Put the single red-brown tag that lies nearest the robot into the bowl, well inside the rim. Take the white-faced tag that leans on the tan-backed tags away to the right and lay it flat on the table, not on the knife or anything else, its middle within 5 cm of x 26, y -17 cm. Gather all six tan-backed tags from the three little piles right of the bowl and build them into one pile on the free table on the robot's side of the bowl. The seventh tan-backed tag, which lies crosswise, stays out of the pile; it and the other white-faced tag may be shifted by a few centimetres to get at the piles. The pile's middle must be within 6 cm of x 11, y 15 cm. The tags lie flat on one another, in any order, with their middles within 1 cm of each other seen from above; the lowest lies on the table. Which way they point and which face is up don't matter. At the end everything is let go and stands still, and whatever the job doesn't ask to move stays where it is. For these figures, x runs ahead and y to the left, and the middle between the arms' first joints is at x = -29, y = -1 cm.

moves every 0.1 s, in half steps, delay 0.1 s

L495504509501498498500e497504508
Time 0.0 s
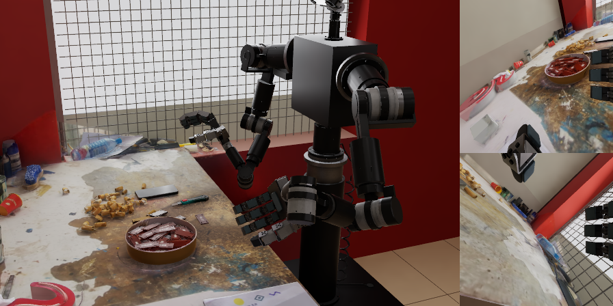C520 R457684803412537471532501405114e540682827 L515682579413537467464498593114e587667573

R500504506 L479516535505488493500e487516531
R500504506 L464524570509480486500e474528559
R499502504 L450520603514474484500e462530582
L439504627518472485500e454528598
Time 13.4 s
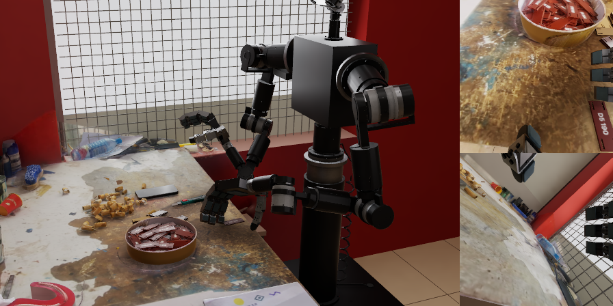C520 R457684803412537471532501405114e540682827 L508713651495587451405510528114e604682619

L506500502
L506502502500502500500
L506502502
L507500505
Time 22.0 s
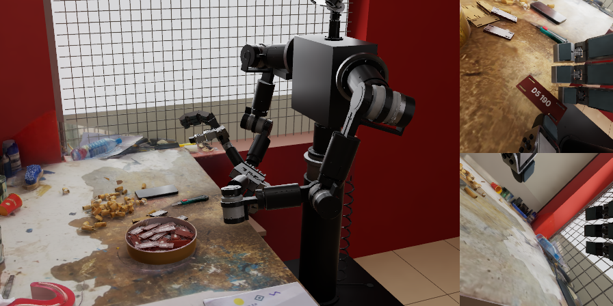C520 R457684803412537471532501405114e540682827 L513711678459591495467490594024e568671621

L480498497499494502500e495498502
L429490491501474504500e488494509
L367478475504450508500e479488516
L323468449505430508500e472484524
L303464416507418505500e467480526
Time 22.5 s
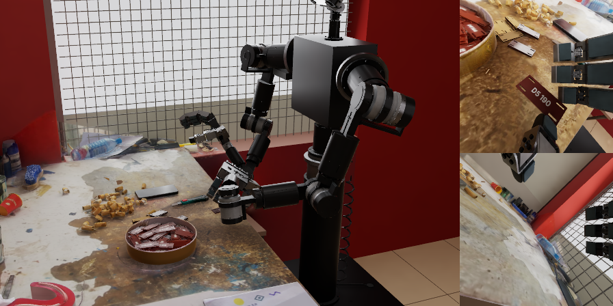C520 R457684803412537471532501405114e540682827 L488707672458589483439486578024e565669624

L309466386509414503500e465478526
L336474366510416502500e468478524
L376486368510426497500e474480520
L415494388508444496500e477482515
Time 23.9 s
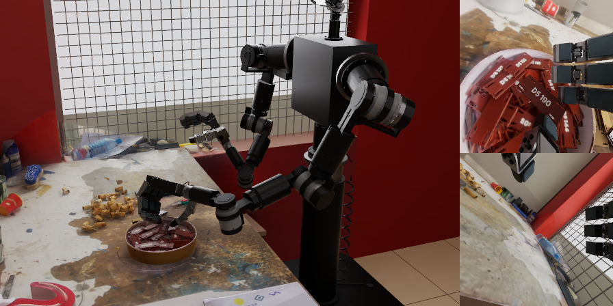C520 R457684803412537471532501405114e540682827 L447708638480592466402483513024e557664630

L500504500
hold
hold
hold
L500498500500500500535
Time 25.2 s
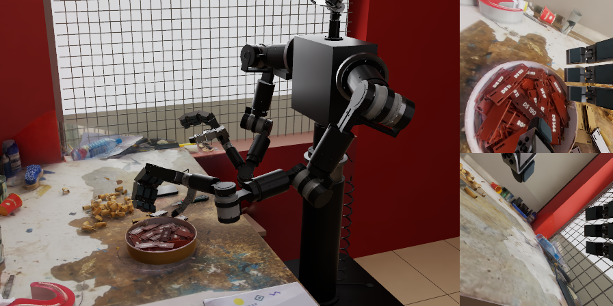C520 R457684803412537471532501405114e540682827 L447695637479592466402483513058e556663631

hold
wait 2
L511502459501494498500e506510483
L543504363506478496500e529534444
L586492269505464498500e559554402
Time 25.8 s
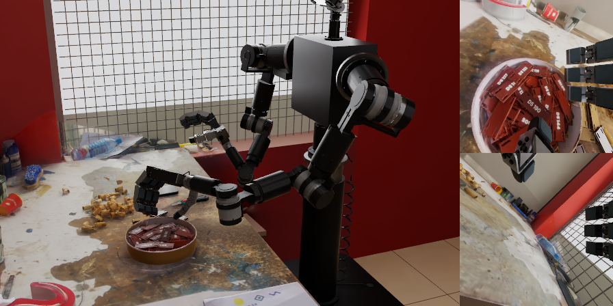C520 R457684803412537471532501405114e540682827 L451696626484593468401485506058e560666625

L616466244499464502500e577556381
L616442291494476506500e574540389
L581448376492488505500e551520423
L533478457e524508470
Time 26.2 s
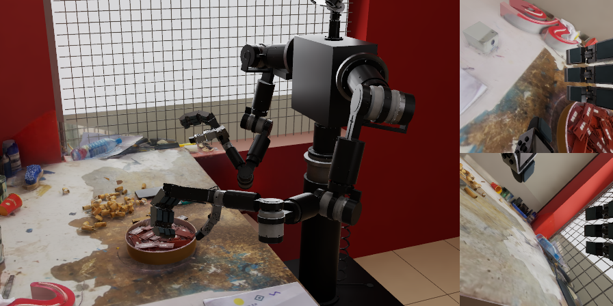C520 R457684803412537471532501405114e540682827 L472686583488592463403482487058e571673608

L507498492
hold
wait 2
R496498499e499500502
R488494491502492501500e501498509
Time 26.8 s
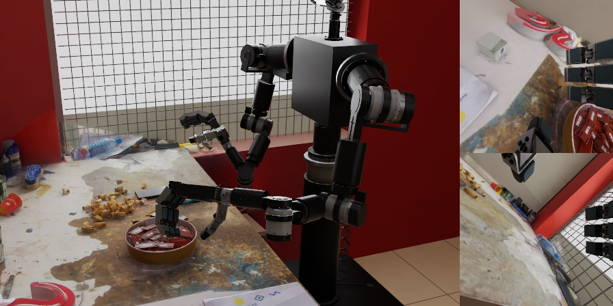C520 R457684803412538471531501405114e540681827 L473685582488592462403482487058e573674605

R479488482504484501500e502498518
R469480474506480500500e502496524
R464472464508474501500e502494529
R461466454514468503500e502492535
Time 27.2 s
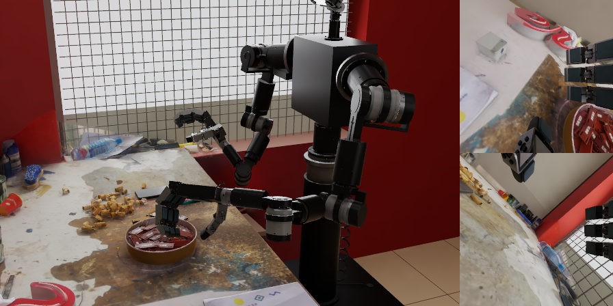C520 R451680797417538460545505411114e540681832 L473685582488592462403482487058e573674605

R462460446520466503500e502490541
R467456437524464504500e501488543
R474456431530462505500e500486547
R481462429538464505500e499484551
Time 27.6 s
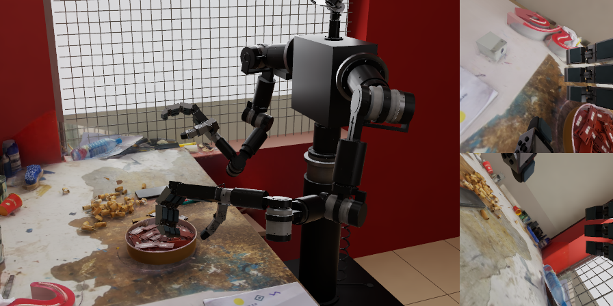C520 R444671784428544446566521428114e540678840 L473685582488592462403482487058e573674605

R487470429545466506500e499482551
R492480435549470505500e497480548
R495492443553474506500e497478548
R496504452555478507500e494478545
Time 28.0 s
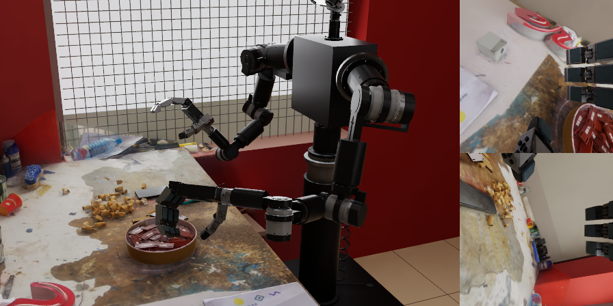C520 R442666770438560450578545456114e540674850 L473685582488592462403482487058e573674605

R495514466555484507500e495478543
R492520480553490506500e495478538
R489522490549494505500e493480536
R487522500543498505500e494482530
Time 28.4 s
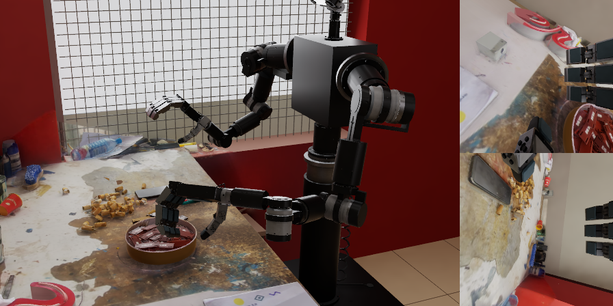C520 R440669765438573470579560484114e539670858 L473685582488592462403482487058e573674605

R487520506536500507500e496484524
R491516507526500505500e496488516
R494508506515500501500e498492510
R497504503506500500500e501496504
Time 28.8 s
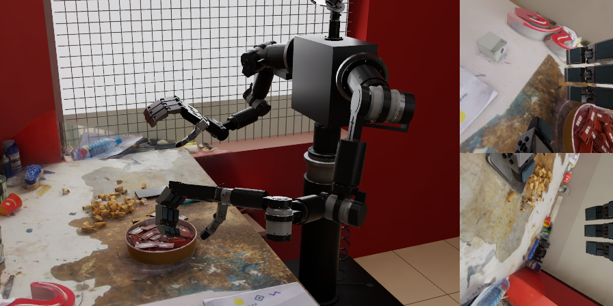C520 R438672766436575485577564496114e538668862 L473685582488592462403482487058e573674605

hold
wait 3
R501500496e501502498
R507500488500496500500e499504496
R511500474499492502500e495506490
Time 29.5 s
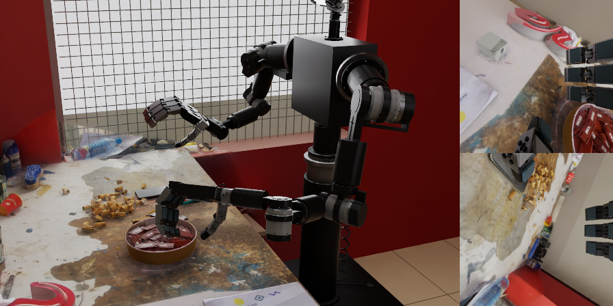C520 R438673765436575485577564498114e537668862 L473685582488592462403482487058e573674605

R516500461501488504500e490510486
R524500447501484503500e487512483
R529502438501480503500e487514478
R534506429501476504500e482516472
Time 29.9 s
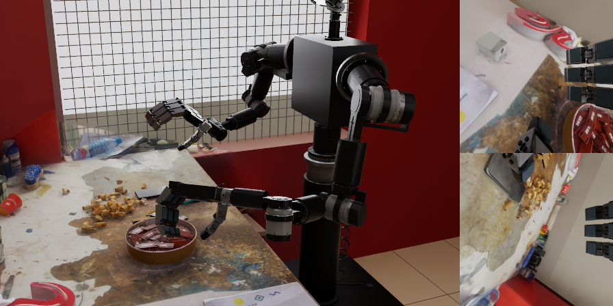C520 R443673755437574478575566507114e535670859 L473685582488592462403482487058e573674605

R539506423502474505500e479518469
R545510416505472504500e478518467
R548514413509468505500e475518463
R551518412511466506500e470518459
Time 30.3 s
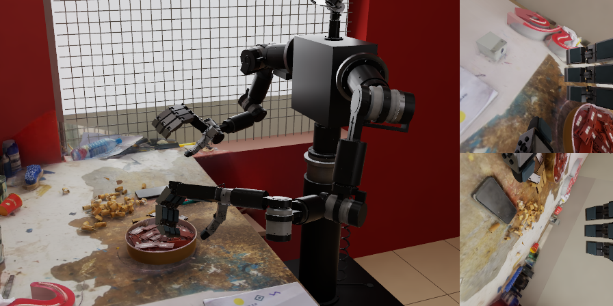C520 R453676737442574467570567525114e531674852 L473685582488592462403482487058e573674605

R551524412513468505500e468516459
R552530415516468504500e465514455
R550534420518468504500e464514453
R546540427521468506500e461512450
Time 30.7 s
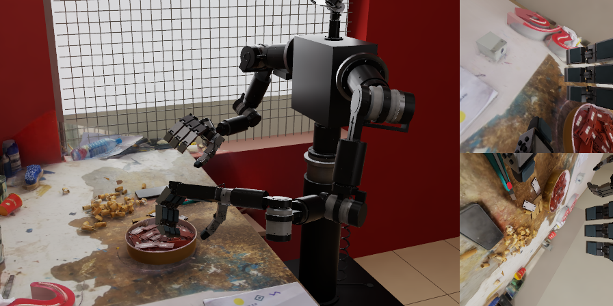C520 R464682720449577461560564548114e524677843 L473685582488592462403482487058e573674605

R539546433526470505500e459508449
R531548439528472504500e457506448
R519550447530476505500e455502448
R507550456531480507500e455498448
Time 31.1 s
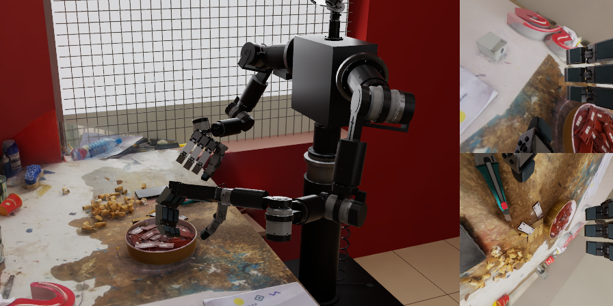C520 R472693707456584468546552572114e515678832 L473685582488592462403482487058e573674605

R496550464534484506500e455496448
R484546473534488506500e455492449
R471540481535492509500e456488452
R460534488535498509500e456486452
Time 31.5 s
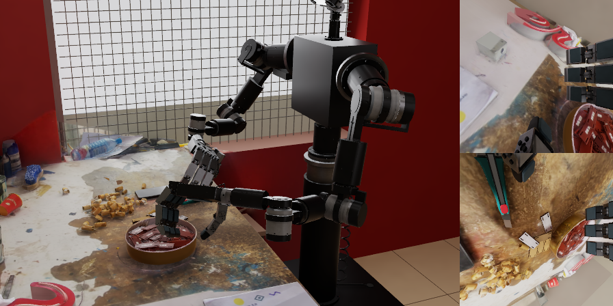C520 R470703701456589486537532587114e506676822 L473685582488592462403482487058e573674605

R447524494533502508500e457484455
R441516498533506510500e459482455
R436508500530510511500e462480459
R431500503526512510500e463478461
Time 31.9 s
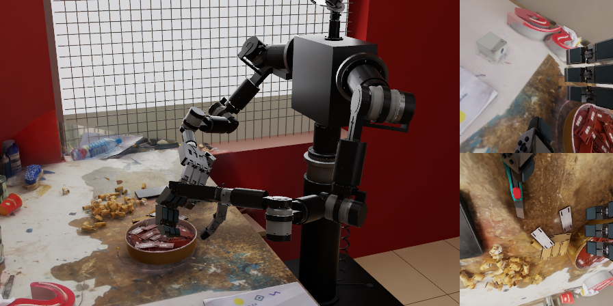C520 R458707701451587509540513591114e497673813 L473685582488592462403482487058e573674605

R430492506524514511500e464478464
R431486509522516510500e469478468
R435482508518516509500e470478470
R440478508516516510500e473480473
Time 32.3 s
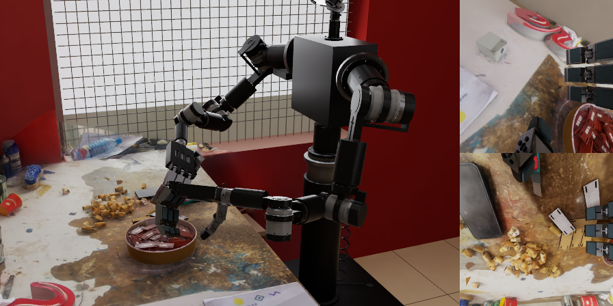C520 R444705702449581529550501587114e491668806 L473685582488592462403482487058e573674605

R446478508514514509500e478482479
R455478507510512508500e481484482
R464480506506510506500e486488486
R473484503504508506500e491492490
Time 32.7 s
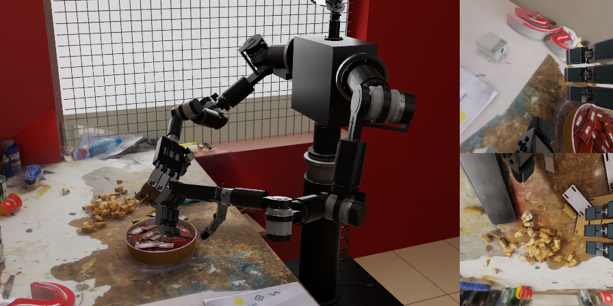C520 R435701704448576540558497581114e487665802 L473685582488592462403482487058e573674605

R484492503503504503500e494494494
R496498501e497498497
hold
hold
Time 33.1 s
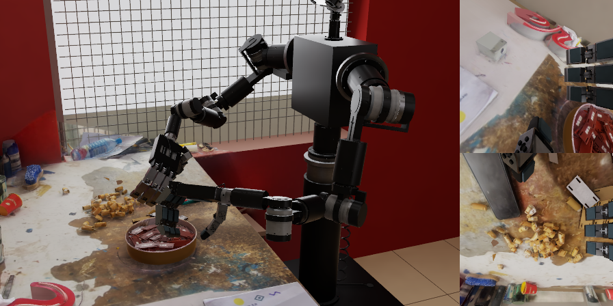C520 R433700704448574542560497580114e486665802 L473685582488592462403482487058e573674605

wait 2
R506510502e505504504
R517528506e517514511
R521534508e519516513
R513520505e510508508
R502504501
